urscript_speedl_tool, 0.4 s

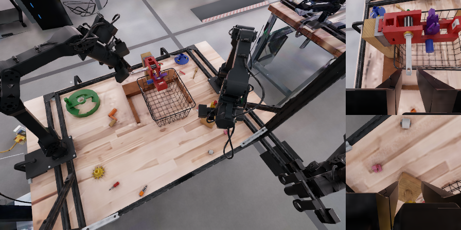R 193 638 340, -3 100 3, -100 -3 8, 30. L -187 512 525, 47 82 34, 42 13 -90, 19. Camera 774, 1 87 50, 100 -1 0

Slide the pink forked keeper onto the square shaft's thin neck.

speedl(in_tool([0.025, -0.202, 0.166, -0.02, -0.50, -0.60]), a=5) # right
rq_move(157) # right
speedl(in_tool([0.000, 0.000, 0.000, 0.00, 0.00, 0.00]), a=5) # left
rq_move(194) # left
